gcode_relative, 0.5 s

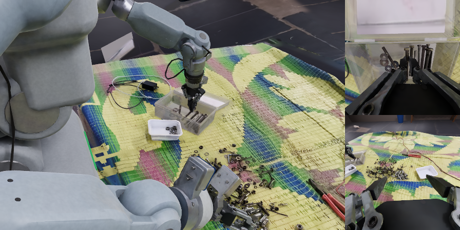R 295 -318 234, 77 24 -59, 29 -96 -2, 101. L 484 282 40, 2 10 -100, 54 -84 -7, 7. Camera -22 -692 809, 32 74 -59, 92 -40 0

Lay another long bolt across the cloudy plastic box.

T2 G91 G1 X1.6 Y1.8 Z-16.8 A-0.2 B0.4 C-0.3 S20.2
